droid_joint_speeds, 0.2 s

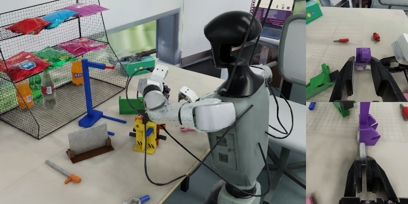R joints -13 -71 42 -24 76 4 -34, 282 -196 12, 79 5 -61, 6 -100 0, 9. L joints -84 6 -55 47 -40 23 -40, 331 -173 115, 8 -86 -51, -100 -8 -2, 24. Camera -261 819 710, 48 -73 -49, -84 -55 0

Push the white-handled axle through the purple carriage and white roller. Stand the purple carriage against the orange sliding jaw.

[0.03, -0.02, 0.02, -0.03, 0.00, 0.01, 0.03, 1.00, -0.01, -0.01, 0.00, 0.03, 0.00, -0.02, -0.01, 1.00]
